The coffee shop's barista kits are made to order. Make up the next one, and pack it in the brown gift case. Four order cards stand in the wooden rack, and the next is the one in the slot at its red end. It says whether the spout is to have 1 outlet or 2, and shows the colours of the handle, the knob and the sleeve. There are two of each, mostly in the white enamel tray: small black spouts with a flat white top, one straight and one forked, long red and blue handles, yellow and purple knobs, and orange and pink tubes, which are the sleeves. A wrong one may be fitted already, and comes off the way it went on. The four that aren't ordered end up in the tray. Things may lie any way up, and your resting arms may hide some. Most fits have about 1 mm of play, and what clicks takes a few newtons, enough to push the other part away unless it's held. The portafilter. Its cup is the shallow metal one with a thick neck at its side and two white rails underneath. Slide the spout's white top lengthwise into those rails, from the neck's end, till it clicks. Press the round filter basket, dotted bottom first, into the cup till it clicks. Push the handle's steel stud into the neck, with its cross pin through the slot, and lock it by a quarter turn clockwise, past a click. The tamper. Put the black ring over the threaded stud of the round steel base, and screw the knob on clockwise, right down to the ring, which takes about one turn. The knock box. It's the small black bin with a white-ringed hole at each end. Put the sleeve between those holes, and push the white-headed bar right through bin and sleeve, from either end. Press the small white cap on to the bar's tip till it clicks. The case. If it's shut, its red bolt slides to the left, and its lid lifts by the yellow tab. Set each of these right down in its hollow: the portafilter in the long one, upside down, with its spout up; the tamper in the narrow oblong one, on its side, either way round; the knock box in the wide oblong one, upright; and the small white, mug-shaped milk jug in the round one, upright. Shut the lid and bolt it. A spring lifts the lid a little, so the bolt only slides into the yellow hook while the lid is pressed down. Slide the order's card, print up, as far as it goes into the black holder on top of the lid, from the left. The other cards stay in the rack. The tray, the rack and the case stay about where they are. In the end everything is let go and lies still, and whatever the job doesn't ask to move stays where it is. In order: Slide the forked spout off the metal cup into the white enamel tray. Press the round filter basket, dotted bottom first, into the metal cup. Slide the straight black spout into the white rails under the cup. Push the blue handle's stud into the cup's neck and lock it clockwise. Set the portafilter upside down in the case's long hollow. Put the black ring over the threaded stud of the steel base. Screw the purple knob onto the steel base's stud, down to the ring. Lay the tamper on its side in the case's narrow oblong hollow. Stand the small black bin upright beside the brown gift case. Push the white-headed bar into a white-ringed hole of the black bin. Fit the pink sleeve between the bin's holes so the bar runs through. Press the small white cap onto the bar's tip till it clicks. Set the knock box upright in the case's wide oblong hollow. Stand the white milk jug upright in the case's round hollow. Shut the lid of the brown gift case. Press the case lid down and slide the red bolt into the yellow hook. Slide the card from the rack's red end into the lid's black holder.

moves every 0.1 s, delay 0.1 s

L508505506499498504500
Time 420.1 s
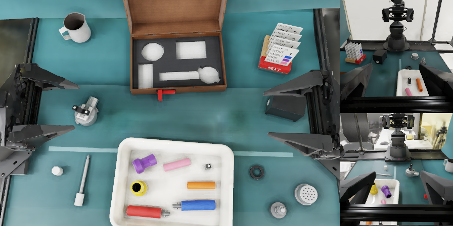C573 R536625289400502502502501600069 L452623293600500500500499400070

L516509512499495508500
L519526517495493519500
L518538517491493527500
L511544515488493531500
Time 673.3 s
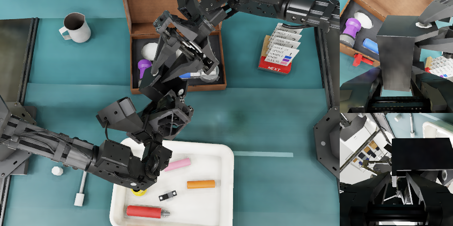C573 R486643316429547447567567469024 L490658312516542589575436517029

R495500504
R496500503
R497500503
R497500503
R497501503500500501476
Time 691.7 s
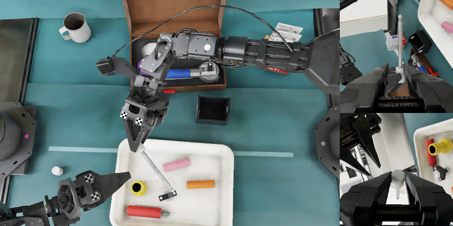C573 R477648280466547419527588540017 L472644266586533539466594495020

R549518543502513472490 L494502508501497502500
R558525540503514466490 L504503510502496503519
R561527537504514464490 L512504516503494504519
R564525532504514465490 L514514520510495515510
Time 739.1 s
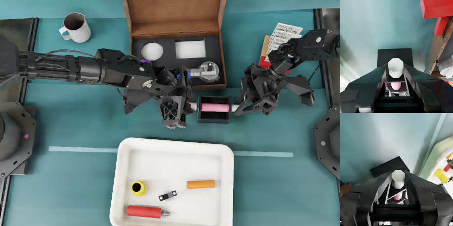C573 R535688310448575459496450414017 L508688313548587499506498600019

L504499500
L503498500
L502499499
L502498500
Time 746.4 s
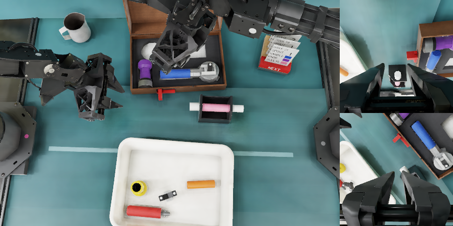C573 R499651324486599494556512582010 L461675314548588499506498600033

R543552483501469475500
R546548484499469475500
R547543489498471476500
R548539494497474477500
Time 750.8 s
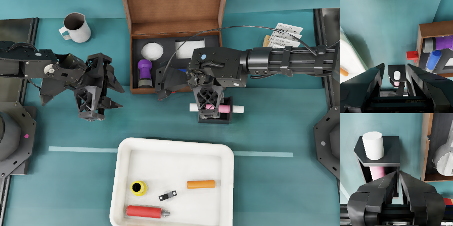C573 R522687319525597499505500600003 L461675314548588499506498600033

R502504500
R502504500
R502504500
R502504500
R502504500
R502504500
R502504500
R502504500
R502504500
R502504500
R502504500
R502504500
R502504500
R502504500
R502504500
R494490503501500503498 L499500506502500500536
R486475505502501507498 L498499510503501500536
R485466504502505506498 L496500514511513501522
R485460502503508505498 L494499519518524502505
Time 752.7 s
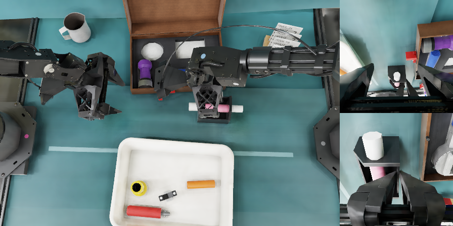C573 R520684319524597499507499600003 L460675316548588500512493599068

R482460501505520506498 L493499520522531503500
R476463501507530509498 L494498521522532503500
R472463501507535512498 L494497520522532504500
R470463500507536513498 L495496522523532504500
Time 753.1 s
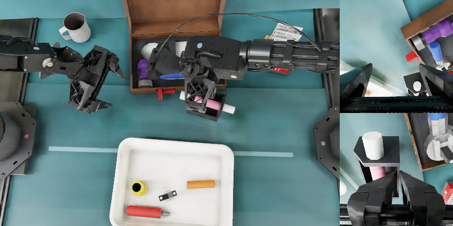C573 R515676320520598499540493591003 L457676322544589504551471581069

R471462499506536513498 L495495522523533504500
R471461499506536514498 L495494522522533504500
R474461500505537513498 L495494522522533505500
R476461501504537513498 L495494522522533506500
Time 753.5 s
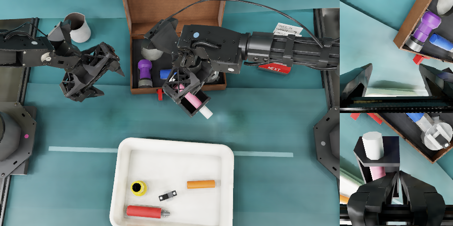C573 R507669320510600499579493560003 L454676327541591509581459542069

R480464503502537512498 L495494522522533507500
R484467505501537512498 L494493523522533507500
R490473511500538511498 L493493523521534507500
R493477517500539511498 L493493523521534508500
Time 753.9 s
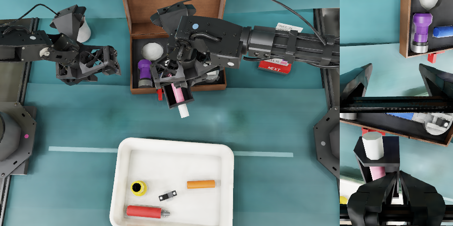C573 R503664320502600497599499516003 L451676333538591515593463493069

R498484525500540511498 L493493523521533509500
R502490529500540511498 L494492523521533509500
R505496531500540511498 L493492523520534510500
R506499532500539511498 L493491523520534510500
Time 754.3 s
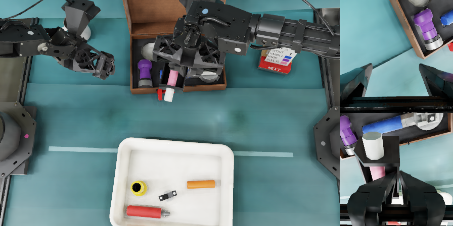C573 R503665328492600498593507465003 L447676339534592520583482447069

R508500533499539511498 L492491523519533511500
R508501532499538512498 L492491522519533511500
R509499532498538513498 L491491523518533511500
R510500532498537513498 L491491522518533512500
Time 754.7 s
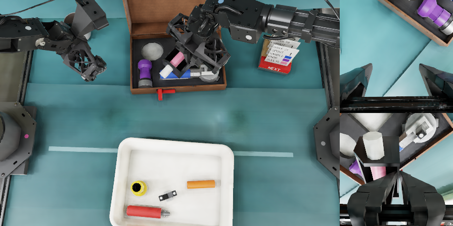C573 R506671339482598502564513424003 L443675345529592526552507415069

R512501531498537512498 L491490522517533513500
R514503530497537512498 L491489522517533513500
R508509522497533511498 L491488522517533514500
R500513514497529511498 L490488522516533514500
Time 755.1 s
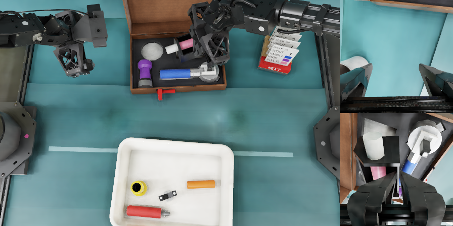C573 R510676349474596508521513403003 L439675351524592531508530405069

R494510508499518509498 L490488522516533515500
R492509505501508507498 L490488522515532515500
R493505505502502505498 L490488522515532515500
R493499504503501505498 L488488521514532516500
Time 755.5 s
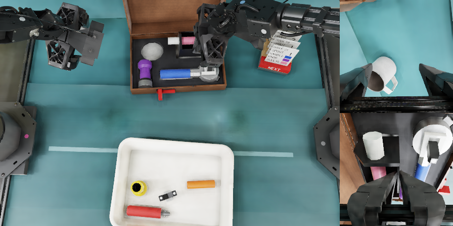C573 R508680351467594512504514401003 L434674356519591536459541418069

R495497503502500503498 L488487521514532516500
R497496502 L488487521513532517500
R498496501 L488487521513531518500
R498496501 L487487520512531518500
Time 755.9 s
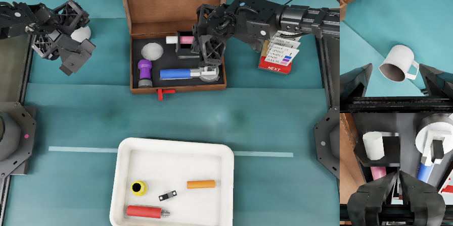C573 R508681352465593513503515401003 L429673361514590541421535450069

R498496501 L487487520511531519500
R498496501 L486488520511531520500
R498496501 L483504517506531522500
R498497501 L481519514502530524500
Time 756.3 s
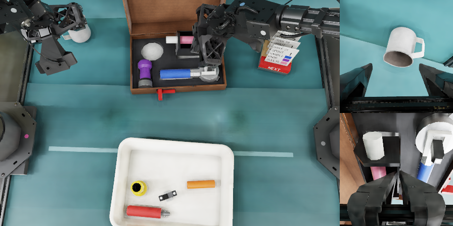C573 R508681352465593513503515401003 L424672366509589545401514491069

R499497501 L491514516504523516500
R499497501 L503502517508518507500
R499497501 L505497512507510502500
R499497501 L502498506504504501500
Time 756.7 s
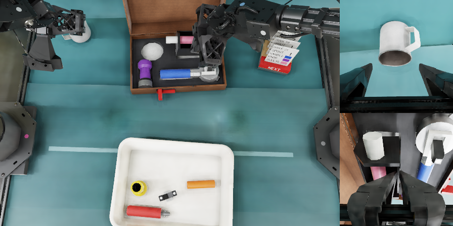C573 R508681352465593513503515401003 L423675371508587549401501515069

R499497501 L499500502
R499497501
R499497501
R499497501
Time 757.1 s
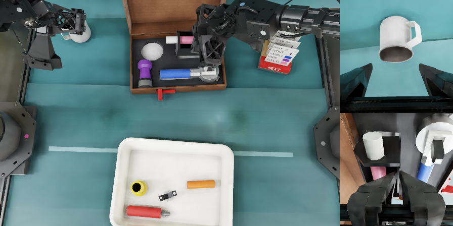C573 R507680352465593513503515401003 L423674371507586550401500515069

R499497501
R499498500
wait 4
R501503501
R503506502499501499498
R503508500
R502511499498500499498
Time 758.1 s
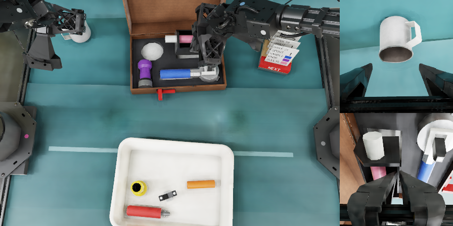C573 R507680352464592514503516401003 L423675371507586550401499516069

R501510500499500500498
R501510501
R503511501
R504511500
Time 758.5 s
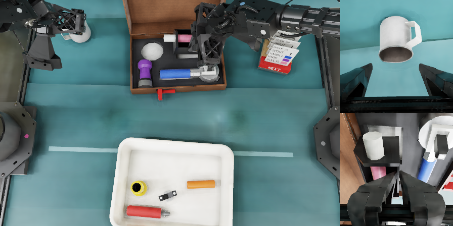C573 R506679352462592514503516401003 L423675371507586550401499516069

R506510499
R507510498
R509511496
R510510495
R508508496
R506507497
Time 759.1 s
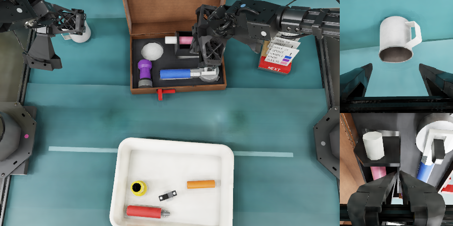C573 R507681351463592513503516401003 L423675371507586550401499516069

R505506498
R505506498
R503507500
R502508503
R501509504497500498498
R500511504496500497498
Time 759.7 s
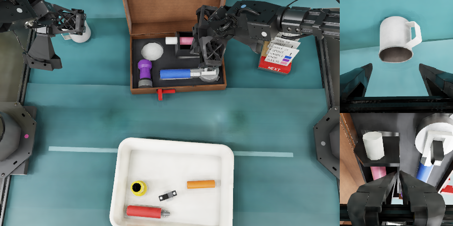C573 R507681351463592513504515401003 L423675371507586550401499516069

R500512504496501496498
R500512504496501496498
R501511500495500496498
R503510499495500496498
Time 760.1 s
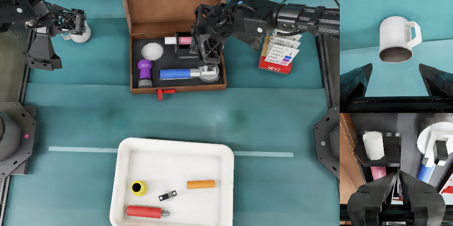C573 R507682352466594509504511401003 L423675371507586550401499516069

R504509499497500497498
R502508500498501497498
R502508501
R502508500
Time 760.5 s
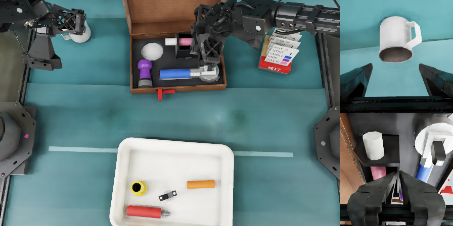C573 R507682352467594507505509401003 L423675371507586550401499516069

R502509500
R501507500
R501504501
R500502500
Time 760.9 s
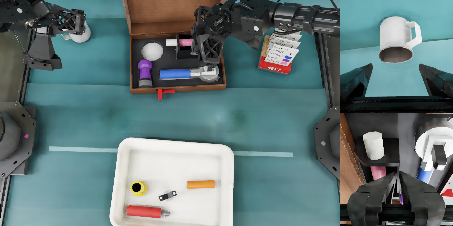C573 R508684352469595507504509400003 L423675371507586550401499516069

hold
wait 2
R497502504
R494504509
R494504509498500499498
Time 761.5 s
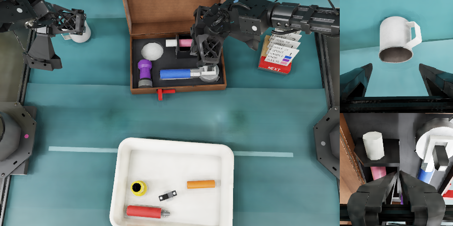C573 R507685353470595506504508400003 L423675371507586550401499516069

R495503508496501498498
R500501502495500497498
R504500497495500496498
R504500497496500497498
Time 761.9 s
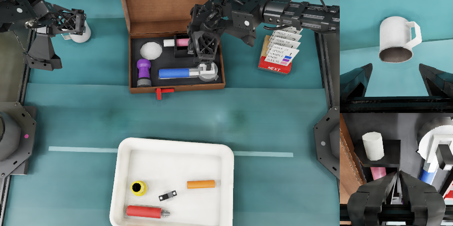C573 R506686353473596501504502400003 L423675371507586550401499516069

R502500498
R501500499499500499514
R501500499499500500509
R501500499500500500505
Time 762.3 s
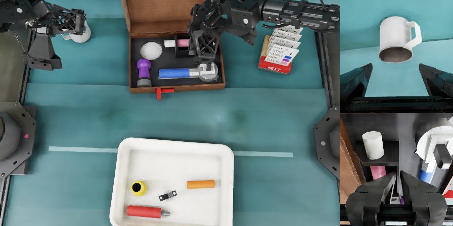C573 R506686353474597499504500400012 L423675371507586550401499516069

hold
R500486503502500502500
R500471506503500505500
R503459507504501505500
R506453506503501504500
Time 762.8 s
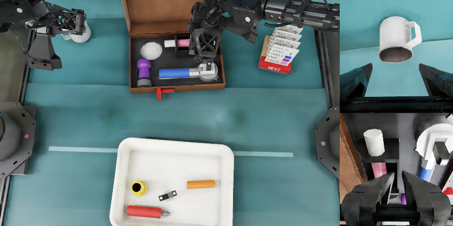C573 R507681354472596501503502400012 L423675371507586550401499516069

R509466499500499500500
R510481495498499497500
R506489496
R502491499
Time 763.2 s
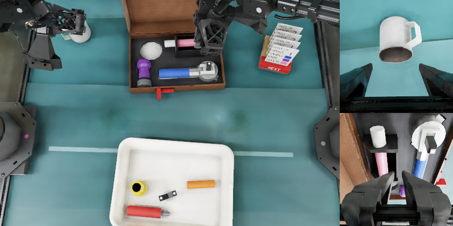C573 R510675352475597498504499400012 L423675371507586550401499516069

R499490501
R498490502
R498490502
R498490502
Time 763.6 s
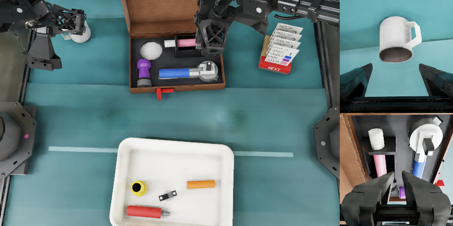C573 R510675352475597498504499400012 L423675371507586550401499516069

R499491501
R499495501
hold
hold
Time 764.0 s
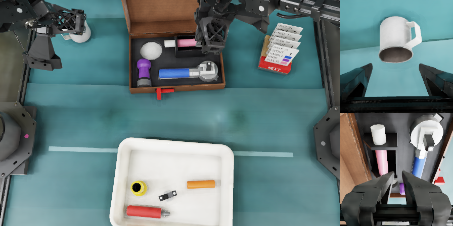C573 R510673353474597499504500400012 L423675371507586550401499516069

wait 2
L494515502496499502500
L489530503493497505500
L495530509496499503500
L504523514500503500500
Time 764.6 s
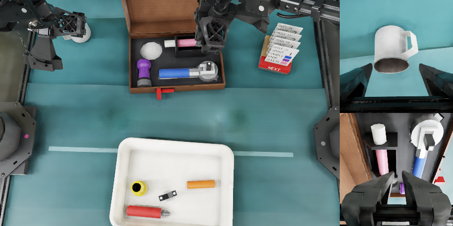C573 R510673353474597499504500400012 L421682372503589545401496514069

L508512515503503497500
L509505514504502496500
L508499511504501497500
L507496509504501497500
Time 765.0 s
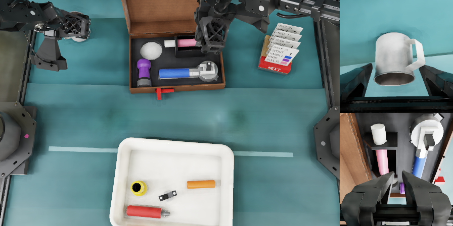C573 R510673353474597499504500400012 L422687375507588547401498517069

L505495507503501498500
L504495505
L503496504
L503496504
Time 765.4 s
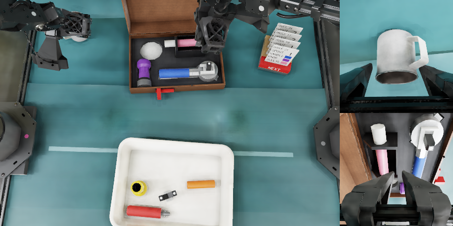C573 R510673353474597499504500400012 L423686376508587548402499518069

L503496503501500499460
L502496503501500499460
L502497503501500499460
L502497502501500499460
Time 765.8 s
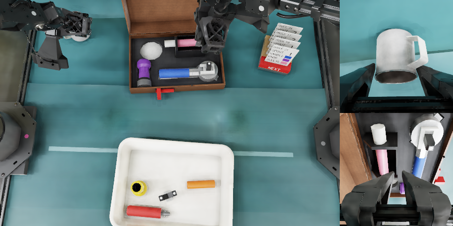C573 R510673353474597499504500400012 L423686377508587549402499518060

L501498502500500500460
hold
hold
hold
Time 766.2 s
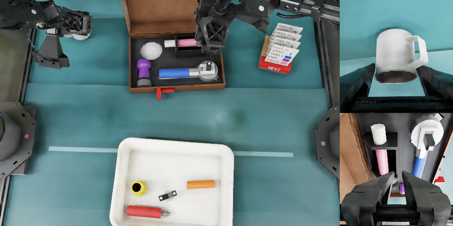C573 R510673353474597499504500400012 L424685377508587549402500517060

hold
hold
hold
L505480506505500497490
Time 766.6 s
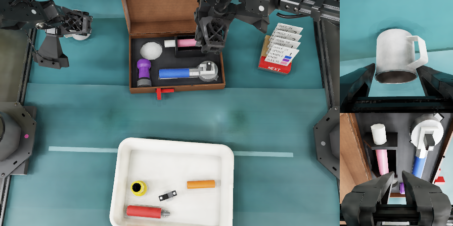C573 R510673353474597499504500400012 L424685377508587549402499518060

L510461511509500494490
L526455498506505495490
L539460480502511497490
L550468464498513497490
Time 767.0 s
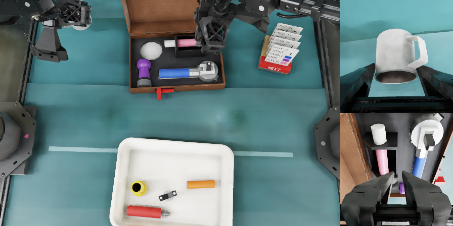C573 R510673353474597499504500400012 L429674377513584553402502522060

L554469459497512496490
L552474460496510495490
L550479462496509496490
L548494474494507497490
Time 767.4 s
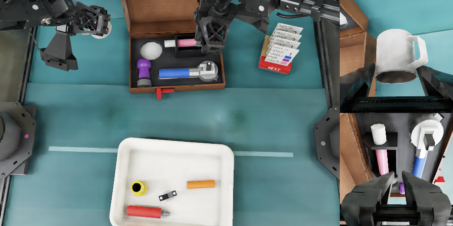C573 R510673353474597499504500400012 L447666364523585547406507534060

L548506485492506498490
L554518495491508498490
L561519500492510496490
L553507498496510492490
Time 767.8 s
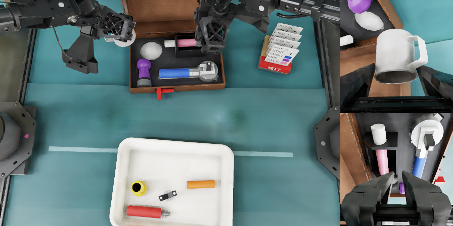C573 R510673353474597499504500400012 L465670362529589536410513542060

L543492494498510488490
L526489494500506491490
L514493496500502495490
L507498497
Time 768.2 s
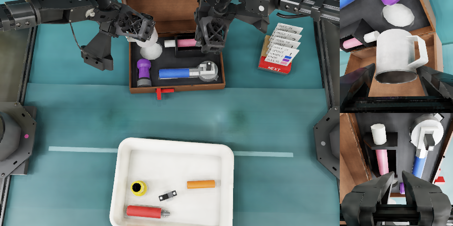C573 R510673353474597499504500400012 L474668361540586532415521549060

L505498496
L505498496
L505497496
L504497497
L502498498
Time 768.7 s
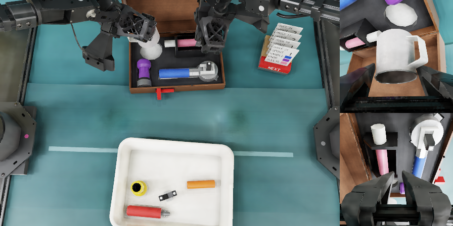C573 R510673353474597499504500400012 L475668361540586532416521549060

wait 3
L498509499499500502490
L495520498497500503490
L496527498497500503490
L496530498497500502490
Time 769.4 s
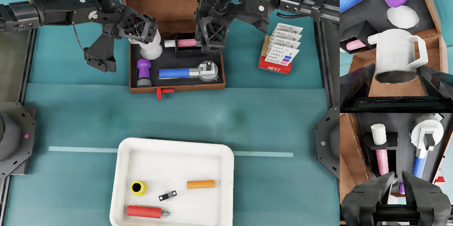C573 R510673353474597499504500400012 L476671360540586530416522549060

L496527497498501501490
L497521498
L498514499500501500490
L497510500
